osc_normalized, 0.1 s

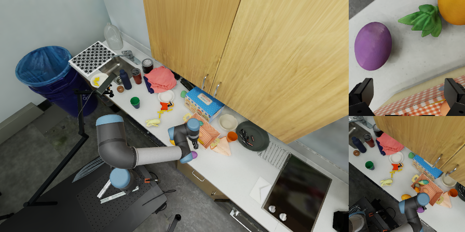R 496 -200 127, 1 -11 -99, 55 83 -9, 75. Camera 123 -327 1272, 35 29 -89, 64 -77 0

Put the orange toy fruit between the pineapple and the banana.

[0.052, 0.088, 0.004, -0.003, -0.011, 0.113, -0.75]
